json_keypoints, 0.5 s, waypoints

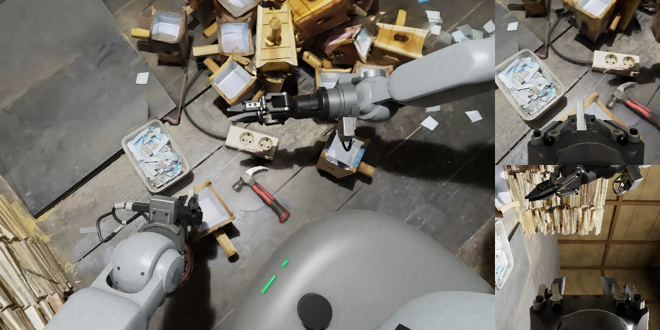R 468 -175 299, 65 76 2, -3 0 100, 54. L 436 8 191, 27 -38 -88, -81 -58 0, 12. Camera 262 9 1012, 15 -17 -97, -74 -68 0
{"right": {"points": [389.0, -265.2, 296.4, 468.8, -174.5, 261.7, 466.4, -174.5, 336.0]}, "left": {"points": [403.5, 54.1, 297.1, 423.4, -0.9, 191.2, 449.1, 17.6, 191.1]}}

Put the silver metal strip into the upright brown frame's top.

{"right": {"points": [388.9, -265.5, 295.4, 468.9, -174.8, 261.0, 466.2, -175.0, 335.8]}, "left": {"points": [377.6, 57.1, 243.2, 395.0, 2.0, 137.6, 412.7, 11.3, 137.5]}}
